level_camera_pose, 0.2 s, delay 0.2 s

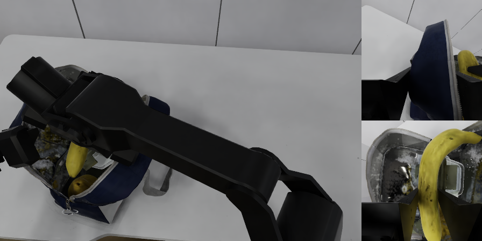R -173 493 327, -29 81 51, 87 45 -21, 27. L -292 507 320, 33 49 81, 88 -46 -9, 50. Camera 673, 0 82 57, 100 0 0
R457623332471581551587545479027 L427627330533549581588454491050

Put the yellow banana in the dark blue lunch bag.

R457625332471581551587545479016 L427627330533549581588454491043
